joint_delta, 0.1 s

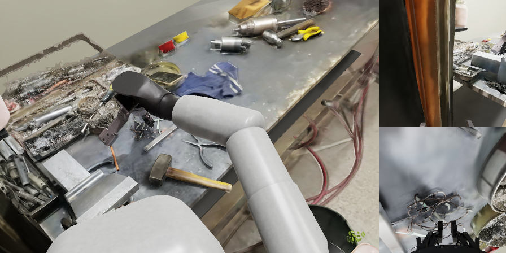R joints 92 13 -112 -42 2 14 59, 679 -185 31, 44 -19 -88, 86 37 35, 14. L joints 64 23 -67 -120 -51 12 -56, 250 436 131, 89 -35 -28, -37 -93 1, 71. Camera -43 -10 795, 61 -29 -74, -44 -90 -1

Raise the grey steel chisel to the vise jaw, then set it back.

R500500500500500500500501
